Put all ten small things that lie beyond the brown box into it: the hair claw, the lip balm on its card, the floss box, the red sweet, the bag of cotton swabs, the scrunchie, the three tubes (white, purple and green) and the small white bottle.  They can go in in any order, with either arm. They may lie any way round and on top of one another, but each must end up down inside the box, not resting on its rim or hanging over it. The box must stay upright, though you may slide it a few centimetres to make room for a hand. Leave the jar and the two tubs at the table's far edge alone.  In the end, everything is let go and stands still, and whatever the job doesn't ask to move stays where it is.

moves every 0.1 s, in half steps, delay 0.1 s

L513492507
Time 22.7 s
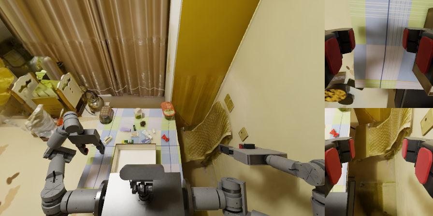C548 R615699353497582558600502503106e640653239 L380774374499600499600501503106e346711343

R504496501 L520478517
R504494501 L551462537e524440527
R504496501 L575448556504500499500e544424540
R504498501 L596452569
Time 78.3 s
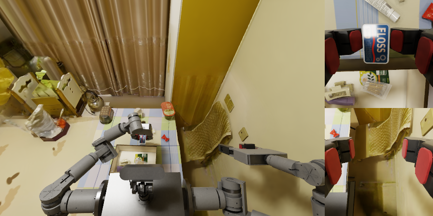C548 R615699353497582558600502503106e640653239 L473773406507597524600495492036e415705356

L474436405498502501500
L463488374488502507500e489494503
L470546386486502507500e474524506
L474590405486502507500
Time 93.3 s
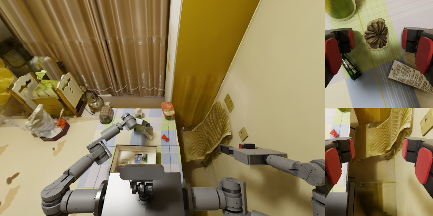C548 R615699353497582558600502503106e640653239 L465799460517587547593501464106e403717356

hold
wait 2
L500502500502500500495
L500502502502500500495
L500502502500500500495
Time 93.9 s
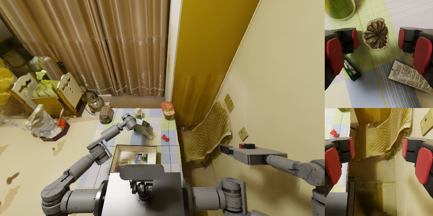C548 R615699353497582558600502503106e640653239 L465800460517586547593501464099e403717356

L499500504500500500495
L500502502500500500495
L501502502500500500495
L500502502500500500495
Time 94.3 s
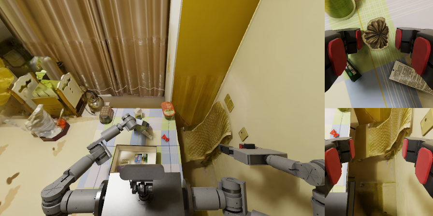C548 R615699353497582558600502503106e640653239 L464801461517586547593502464088e403717356

L502500500500500500495
L502502500500500500495
L500502502500500500495
L500502500500500500495
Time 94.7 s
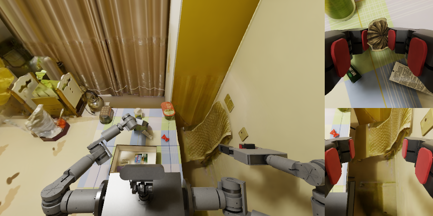C548 R615699353497582558600502503106e640653239 L465801461517586548593502464060e404717356

L500502500500500500495
L500502500500500500495
L502502500500500500495
L500502502500500500495
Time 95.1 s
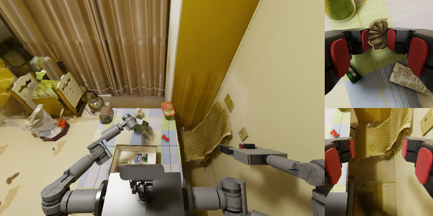C548 R615699353497582558600502503106e640653239 L465800462517586548593502464047e404717356

L500502502500500500495
L500500500500500500495
L500500500500500500495
L500500500500500500495
